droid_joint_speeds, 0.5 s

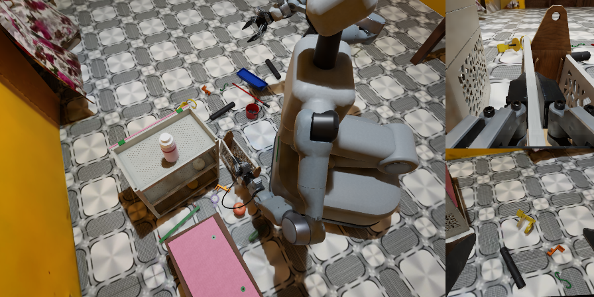R joints -134 51 111 123 52 -32 -51, 302 -449 534, 77 31 -57, 39 -92 2, 101. L joints 73 -41 31 -84 -19 -47 -6, 267 73 179, 64 -76 -12, -77 -64 -1, 9. Camera 208 707 1366, 9 -49 -87, -98 -18 0

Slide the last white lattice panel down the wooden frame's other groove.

[0.00, 0.00, 0.00, 0.00, 0.00, 0.00, 0.00, 0.00, 0.15, -0.13, -0.27, 0.10, 0.02, 0.00, 0.21, 1.00]
